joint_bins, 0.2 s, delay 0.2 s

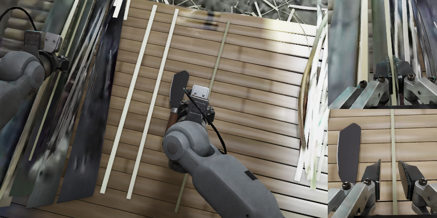R joints -8 78 -42 68 92 -19 60, 701 -4 67, 68 -5 -73, -6 -100 1, 25. L joints -12 -47 67 -53 -101 28 -11, 750 392 71, 60 0 -80, 1 -100 0, 5. Camera 112 -32 1223, 43 9 -90, 21 -98 0

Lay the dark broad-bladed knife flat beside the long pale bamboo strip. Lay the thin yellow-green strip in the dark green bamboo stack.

128 126 128 128 128 128 126 60 124 128 137 130 123 126 131 0
